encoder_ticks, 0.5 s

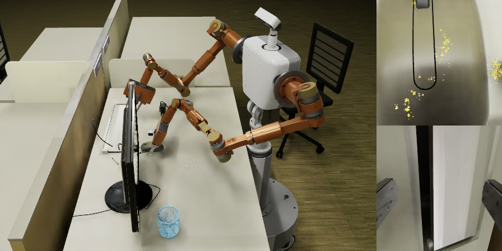R joints 131 -84 -80 -98 1 116 -67, 561 -385 90, 41 -14 -90, 85 -29 43, 56. L joints 18 104 -16 -63 -44 75 -63, 529 -88 25, 38 -18 -91, -43 -90 0, 84. Camera 914 1469 1237, -29 -77 -56, -94 35 0
3544,1088,1141,930,2057,3364,1281,56,2256,3227,1861,1327,1553,2903,1327,84

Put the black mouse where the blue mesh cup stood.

3544,1088,1141,930,2057,3364,1281,56,2230,3208,1834,1260,1536,2967,1309,84
